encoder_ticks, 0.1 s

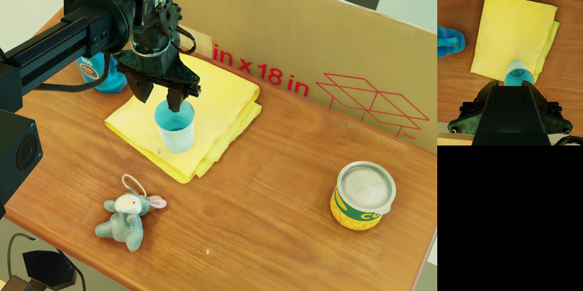R joints 9 10 13 0 61 2, 332 57 104, 7 1 -100, 12 -99 0, 31. Camera 31 -184 600, 46 25 -85, 48 -88 0
2153,2166,2199,2050,2741,2070,31

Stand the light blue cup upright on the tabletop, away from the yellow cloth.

2157,2166,2204,2049,2733,2074,31
